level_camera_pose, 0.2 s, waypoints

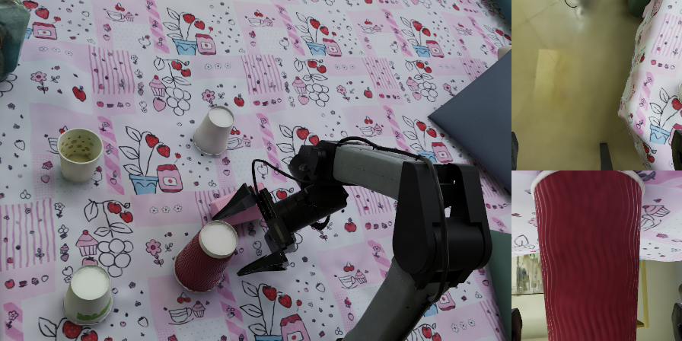R 222 752 377, -78 50 -38, 44 1 -90, 97. L -169 525 122, -25 89 39, 83 0 56, 98. Camera 846, 27 79 55, 94 -33 0
R555688344422550462544501410097 L458631281475589539583500556098

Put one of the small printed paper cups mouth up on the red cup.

R558686348422551463546506411098 L458631281474589539583500556098
